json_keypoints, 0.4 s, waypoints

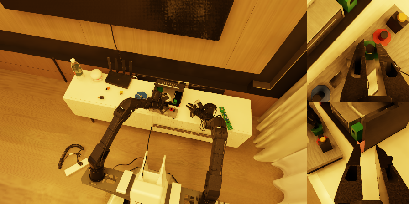R 526 -136 100, 56 76 -32, 80 -60 -1, 15. L 504 11 58, 44 -57 -69, -78 -62 1, 9. Camera -202 -51 1320, 49 12 -86, 24 -97 1
{"right": {"points": [458.5, -227.2, 138.0, 512.0, -125.2, 100.1, 540.0, -146.0, 99.7]}, "left": {"points": [450.8, 78.7, 141.3, 492.5, 1.4, 58.2, 515.4, 19.7, 57.8]}}

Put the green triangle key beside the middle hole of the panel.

{"right": {"points": [458.5, -227.7, 136.8, 511.9, -125.6, 99.2, 539.8, -146.2, 98.9]}, "left": {"points": [451.4, 77.8, 131.4, 497.0, 4.1, 47.8, 512.6, 16.7, 47.6]}}
